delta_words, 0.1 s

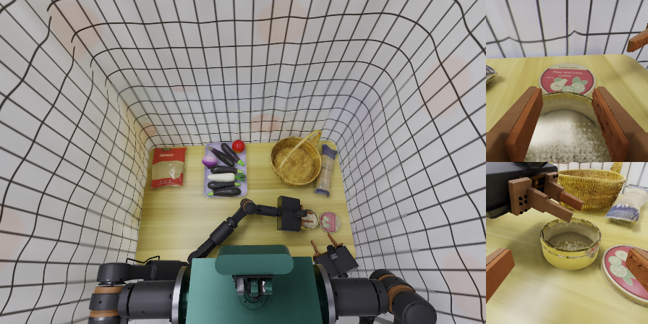R 322 1073 119, -34 27 90, 93 0 36, 72. L 287 1078 216, 95 30 -7, -8 0 -100, 30. Camera 1155, -1 91 41, 100 1 0

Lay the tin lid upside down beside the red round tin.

R open 1 L right 0 close 1
